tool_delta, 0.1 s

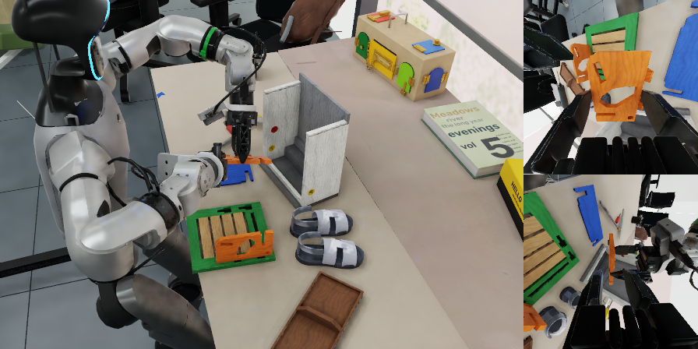R -76 607 706, 19 55 82, 2 -83 55, 28. L -40 639 771, -2 83 -56, -17 55 82, 66. Camera 767, 0 67 75, 100 0 0

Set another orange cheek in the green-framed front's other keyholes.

R501500510500500500501 L500499500500500500459
